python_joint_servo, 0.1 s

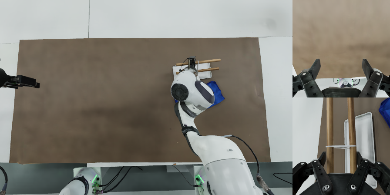R joints 64 29 -51 -112 -31 151 141, 692 -271 110, 53 -42 -73, -83 -7 -56, 72. L joints -4 1 8 -93 -3 92 8, 553 479 322, -4 -5 -100, 0 -100 5, 89. Camera 448 -3 870, 9 0 -100, -2 -100 -1
right.servo_j([1.118, 0.507, -0.899, -1.954, -0.534, 2.631, 2.454])
right.gripper.move(0.072)
left.servo_j([-0.078, 0.014, 0.133, -1.629, -0.045, 1.611, 0.133])
left.gripper.move(0.089)

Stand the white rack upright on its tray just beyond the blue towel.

right.servo_j([1.132, 0.513, -0.915, -1.962, -0.538, 2.643, 2.463])
right.gripper.move(0.089)
